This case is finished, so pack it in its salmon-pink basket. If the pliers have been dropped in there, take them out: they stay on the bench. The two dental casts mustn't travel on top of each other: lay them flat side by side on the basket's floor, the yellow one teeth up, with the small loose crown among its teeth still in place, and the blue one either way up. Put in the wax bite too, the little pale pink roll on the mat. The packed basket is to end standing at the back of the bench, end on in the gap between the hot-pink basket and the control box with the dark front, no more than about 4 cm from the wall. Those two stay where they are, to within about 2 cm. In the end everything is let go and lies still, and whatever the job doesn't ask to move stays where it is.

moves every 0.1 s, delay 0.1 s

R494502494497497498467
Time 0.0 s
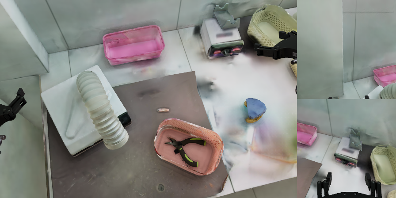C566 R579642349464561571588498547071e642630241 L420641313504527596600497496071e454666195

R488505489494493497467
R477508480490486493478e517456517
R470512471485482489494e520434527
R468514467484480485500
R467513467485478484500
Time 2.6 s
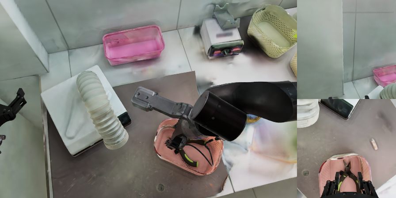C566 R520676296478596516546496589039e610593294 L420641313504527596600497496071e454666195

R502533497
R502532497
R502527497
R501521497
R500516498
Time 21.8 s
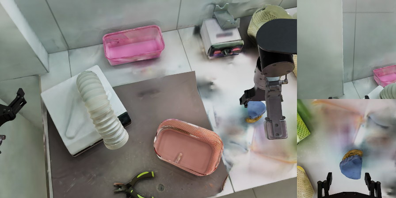C566 R583679321527596497404527503070e624578283 L420641313504527596600497496071e454666195

R504520499
R505516498
R504513498
R502507499
R501503500
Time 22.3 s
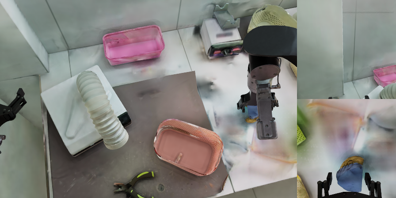C566 R585687321530595493405530505070e619580288 L420641313504527596600497496071e454666195

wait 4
R499500500
R498500500
R498500500500500500495
R498500500500500500495
R499500500500500500490
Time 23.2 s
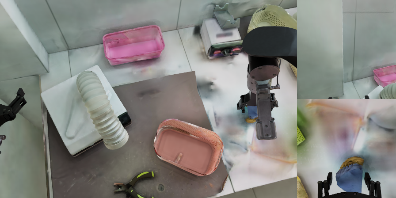C566 R585687321530595493405530505068e619581288 L420641313504527596600497496071e454666195

R499500500500500500490
R499500500500500500490
R499500500500500500490
R499500500500500500490
R499500500500500500490
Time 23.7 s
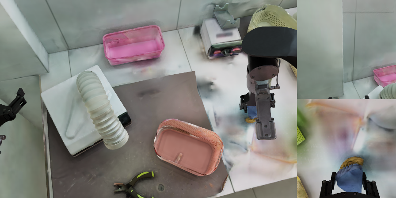C566 R585687321530595493405530505054e619581288 L420641313504527596600497496071e454666195

R500500500500500500495
R500500500500500500495
R498494500500500500495
R496487501500500500505
R495479502503500511500
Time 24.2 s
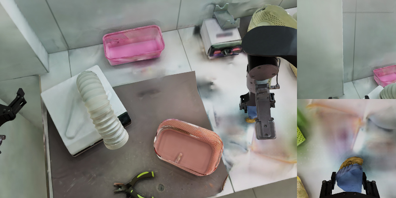C566 R584686321530595492405531505054e620581287 L420641313504527596600497496071e454666195

R496475501505500521500
R500476500504501522500
R499480500503501519500
R500489500502501510500
R501495500
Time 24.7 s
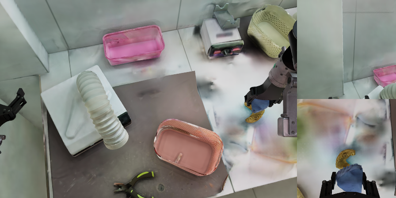C566 R583676321501600498400501507054e635581273 L420641313504527596600497496071e454666195

hold
hold
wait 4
R494498495500498500500
R488495491500497500500
R477490483500494500500
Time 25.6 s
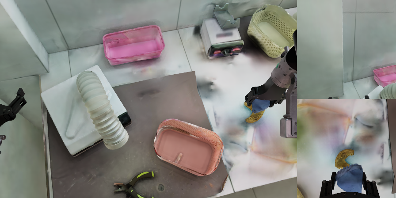C566 R581675320500600498400500505054e636581272 L420641313504527596600497496071e454666195

R470485477500491500500
R462483471500489500500
R457483468501488500500
R455489465501486500500
R455495464500486500500
